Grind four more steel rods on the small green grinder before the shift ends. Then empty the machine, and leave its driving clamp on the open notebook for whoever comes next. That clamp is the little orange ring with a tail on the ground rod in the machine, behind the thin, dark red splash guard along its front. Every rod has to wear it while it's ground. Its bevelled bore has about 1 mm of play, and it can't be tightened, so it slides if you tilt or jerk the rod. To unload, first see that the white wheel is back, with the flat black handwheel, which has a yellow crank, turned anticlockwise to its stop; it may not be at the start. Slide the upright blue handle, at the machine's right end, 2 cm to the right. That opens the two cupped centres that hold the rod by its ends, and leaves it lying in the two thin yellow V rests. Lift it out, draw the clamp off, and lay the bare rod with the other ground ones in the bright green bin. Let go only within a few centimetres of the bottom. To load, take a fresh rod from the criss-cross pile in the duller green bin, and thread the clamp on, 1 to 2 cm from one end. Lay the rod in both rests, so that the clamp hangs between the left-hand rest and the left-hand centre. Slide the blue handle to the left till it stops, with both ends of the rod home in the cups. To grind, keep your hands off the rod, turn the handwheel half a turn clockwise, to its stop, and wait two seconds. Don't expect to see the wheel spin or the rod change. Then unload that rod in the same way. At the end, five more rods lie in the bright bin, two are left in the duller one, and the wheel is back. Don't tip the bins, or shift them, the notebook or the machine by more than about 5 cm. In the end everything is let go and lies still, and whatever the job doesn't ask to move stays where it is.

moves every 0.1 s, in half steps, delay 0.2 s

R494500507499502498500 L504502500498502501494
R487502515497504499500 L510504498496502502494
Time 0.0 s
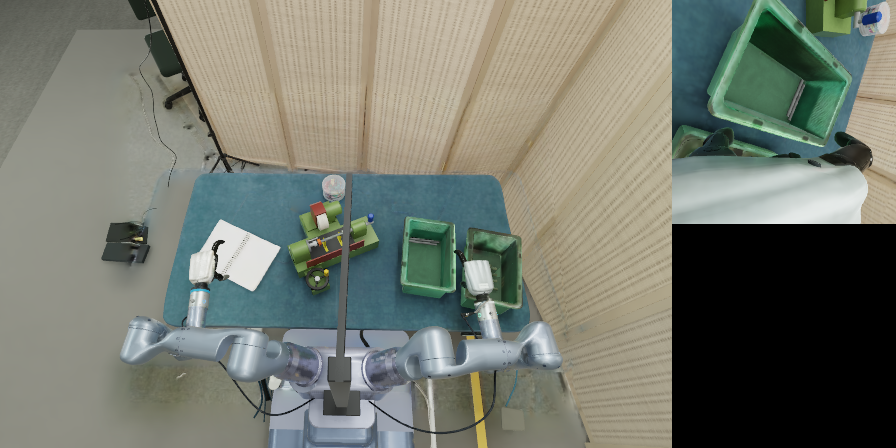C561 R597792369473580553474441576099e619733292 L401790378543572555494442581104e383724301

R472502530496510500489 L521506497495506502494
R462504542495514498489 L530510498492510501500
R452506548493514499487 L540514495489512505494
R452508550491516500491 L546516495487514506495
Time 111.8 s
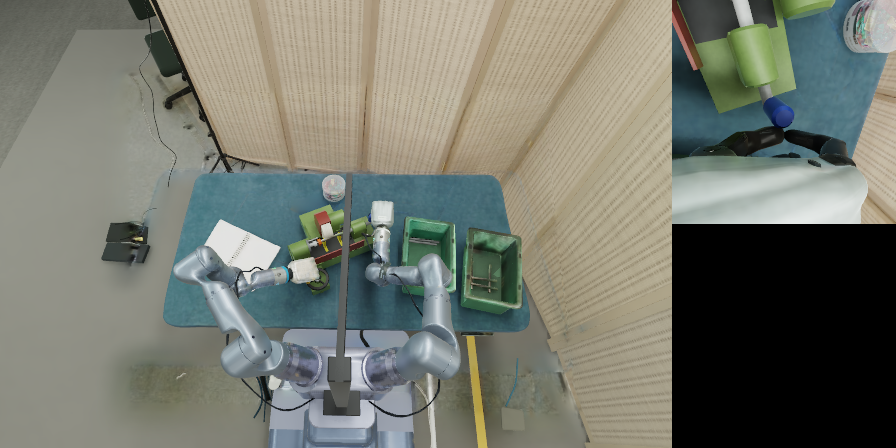C561 R534812432495594534484465592000e568751347 L468828373495600505599505513017e411720345

R483502497 L498500505
R483502497 L498500505
R487500500 L504500494
R492498501 L510500484
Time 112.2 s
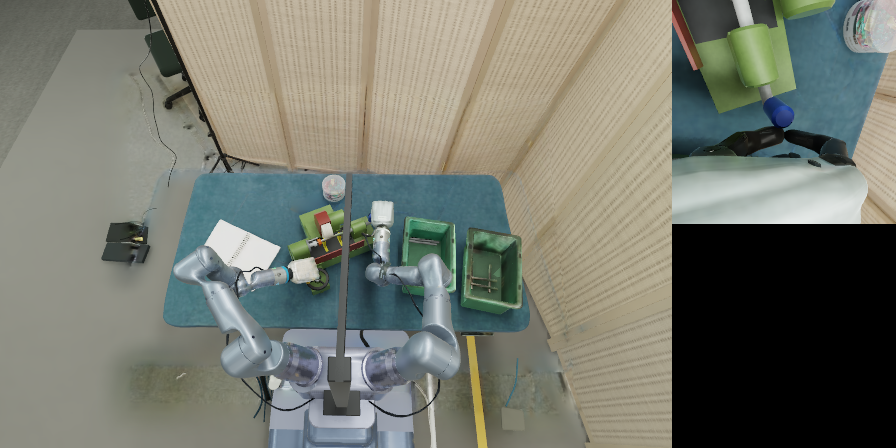C561 R534812432495594534484465592000e568750347 L468828373495600505599505513017e411720345

R497490503 L525500473
R502482505 L535500471
R497472503 L547500478
R492470497 L552500489
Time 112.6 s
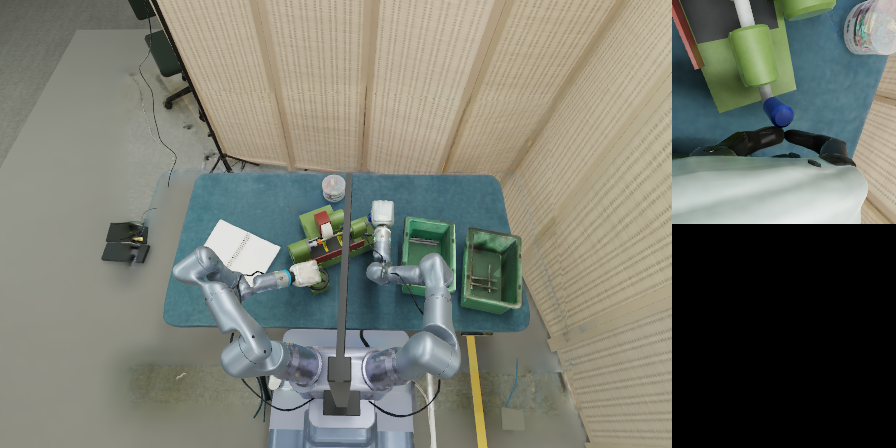C561 R534811432494594534483466592000e569749347 L471828370494600507599505513017e411721345

R476480491 L551500510
R464492488 L547500522
R457502482 L537500534
R461502482 L524500538
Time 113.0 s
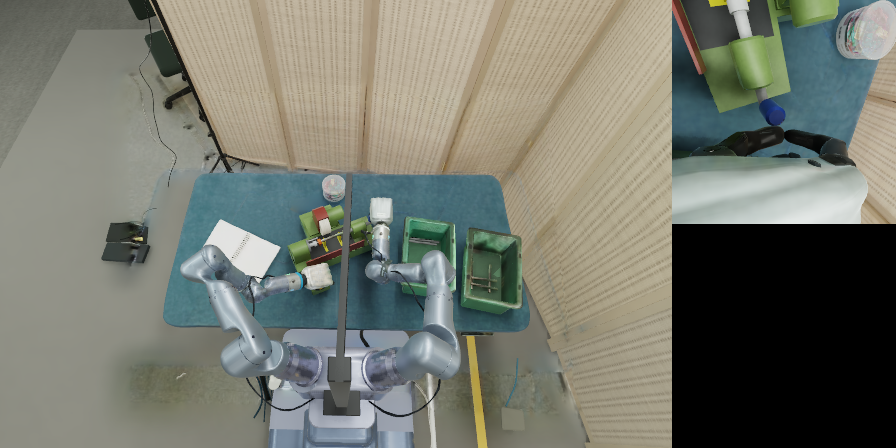C561 R531806431494594534483465592000e569747348 L481828369494600506599505513017e414723347

R474500490 L514500531
R484508494 L506500528
R492514497 L501500526
R495514498 L499500522
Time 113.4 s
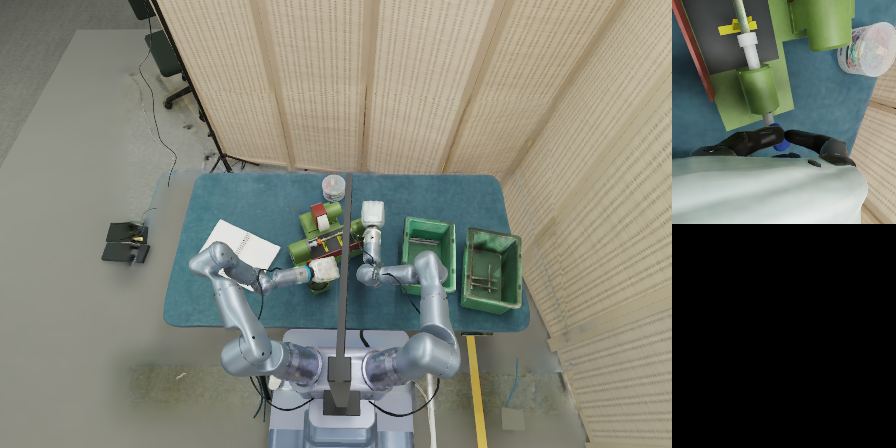C561 R525807428493594534482466592000e564748348 L486828375495600505599505514017e418723350

R495510498 L498500521
R496506500 L498500514
R498508501 L497500512
R498510501 L497500512
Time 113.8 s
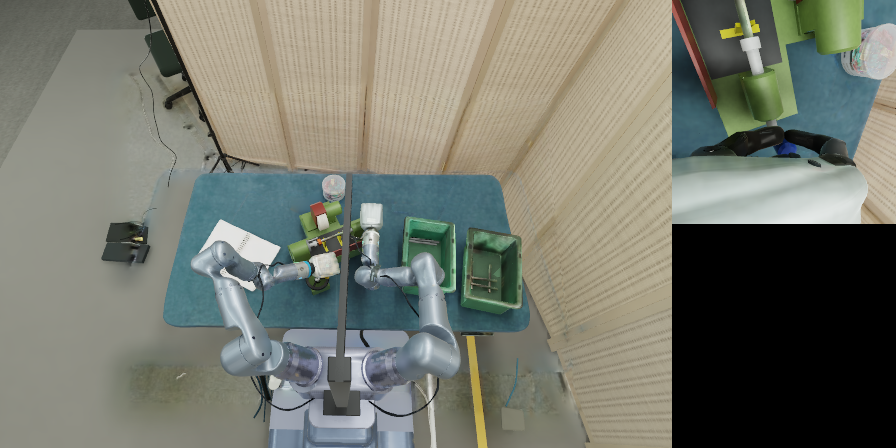C561 R524809428493594534483466592000e563750348 L486828379495600505599504514017e419723350

R497516499 L495500513
R500514500 L495500513
R500508500 L497500508
L498500505
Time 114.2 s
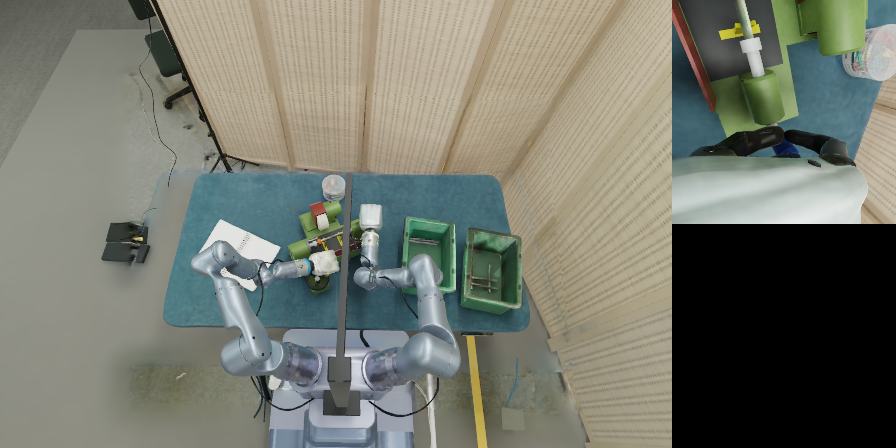C561 R523811428493594534483465592000e562752348 L486828381495600506599504514017e420723350

L498500505
L498500505
L498500505
L498500505
L498500505
L498500505
R509500505 L499500503503500501533
R517500508 L500500500503500501533
R526500510 L500500500500498500520
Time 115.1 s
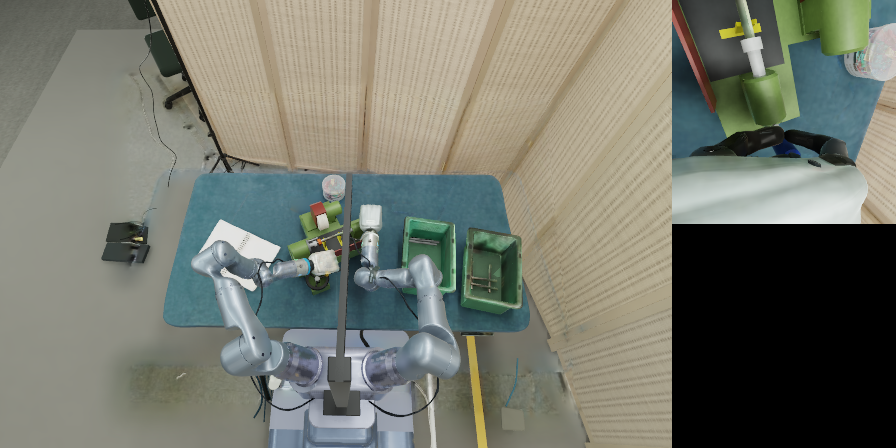C561 R523812428493594534483466592000e562752347 L486828381495600506599505513019e420723350

R524500509 L503500497497500499506
R521500508
R518500505
R518500505 L501494502
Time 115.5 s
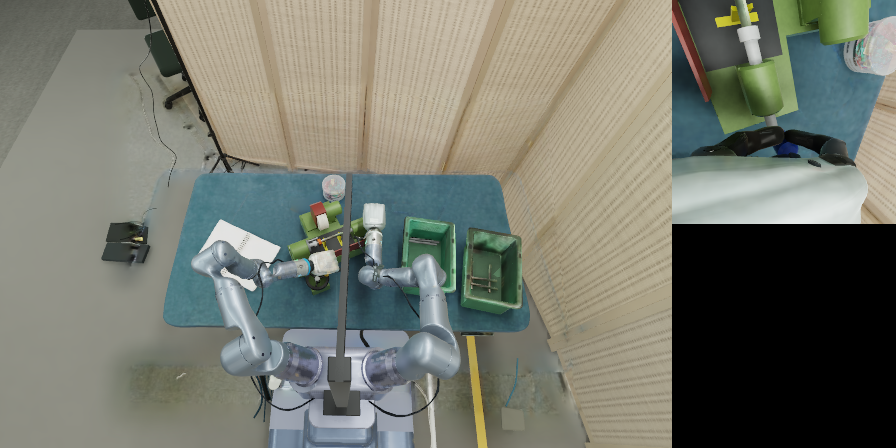C561 R527812429493594534482466592000e564751347 L485829381494600506599505513038e420723350

R519500507 L501488502
R520500506 L501484502
R520500506 L502486499
R515500504 L502490499
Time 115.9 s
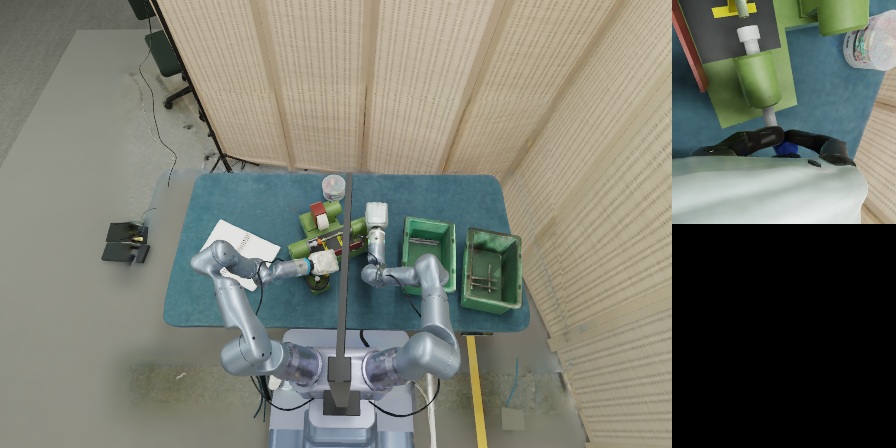C561 R529812430493594534482466592000e566751347 L485827381494600506599505513038e420722350

R512500503 L501496502
R512498501
R512498501
R512500501
